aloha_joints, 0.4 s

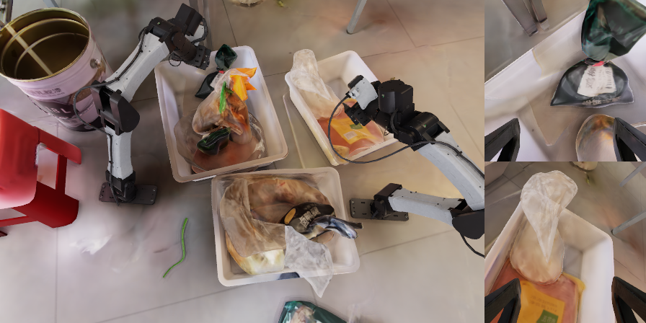R joints 40 57 63 -39 17 -26, 271 -289 290, 80 29 -53, 57 -65 51, 75. L joints -29 117 125 -70 -6 -11, 432 226 229, 45 -14 -88, -30 -95 0, 76. Camera -282 28 1020, 39 2 -92, 6 -100 1
[-0.514, 2.042, 2.184, -1.227, -0.100, -0.185, 0.78, 0.693, 0.996, 1.095, -0.682, 0.294, -0.453, 0.77]

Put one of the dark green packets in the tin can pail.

[-0.596, 2.274, 2.471, -1.200, -0.149, -0.225, 0.76, 0.854, 1.006, 0.995, -0.464, 0.401, -0.634, 0.76]
